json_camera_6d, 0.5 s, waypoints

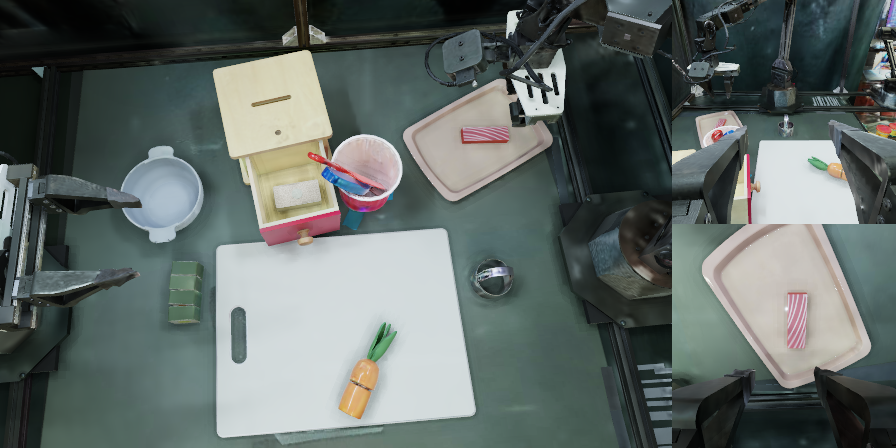R 257 -167 669, 7 30 95, -2 -95 31, 44. L -194 12 436, 99 -11 0, 10 93 -35, 63. Camera 715, 0 -29 -96
{"right": {"position": [0.257, -0.167, 0.669], "rotation": [-0.997, 0.038, 0.064, -0.017, -0.952, 0.307], "gripper": 0.044}, "left": {"position": [-0.194, 0.012, 0.436], "rotation": [-0.034, -0.352, -0.935, 0.100, 0.930, -0.354], "gripper": 0.063}}

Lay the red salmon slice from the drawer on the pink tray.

{"right": {"position": [0.254, -0.169, 0.666], "rotation": [-0.998, 0.037, 0.054, -0.019, -0.953, 0.302], "gripper": 0.045}, "left": {"position": [-0.194, 0.012, 0.436], "rotation": [-0.033, -0.352, -0.935, 0.100, 0.930, -0.353], "gripper": 0.063}}
